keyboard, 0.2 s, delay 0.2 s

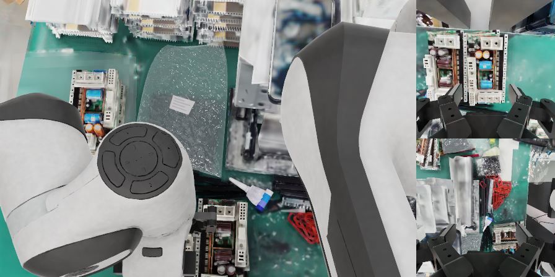R 184 553 204, 1 100 0, -11 0 -99, 85. L -57 762 135, 0 100 0, -100 0 2, 67. Camera 874, 0 94 33, 100 0 0

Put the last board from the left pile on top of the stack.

L> d1 f8 s1
